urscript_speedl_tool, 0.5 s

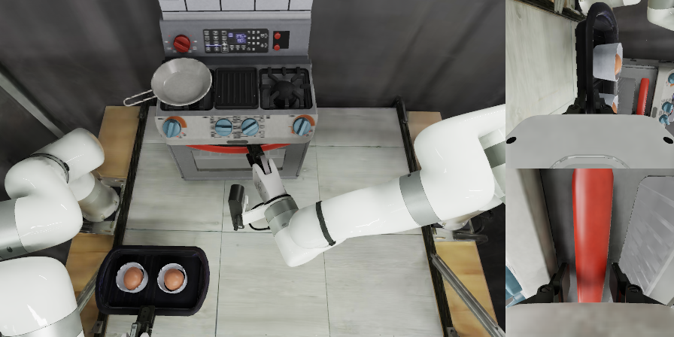R 5 727 395, -36 9 93, 3 100 -8, 46. L -225 782 17, 0 47 88, 1 -88 47, 9. Camera 984, 1 90 43, 100 -1 0

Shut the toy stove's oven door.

speedl(in_tool([0.000, 0.000, 0.000, 0.00, 0.00, 0.01]), a=5) # right
rq_move(129) # right
speedl(in_tool([0.009, 0.006, -0.005, 0.01, 0.01, -0.01]), a=5) # left
rq_move(255) # left
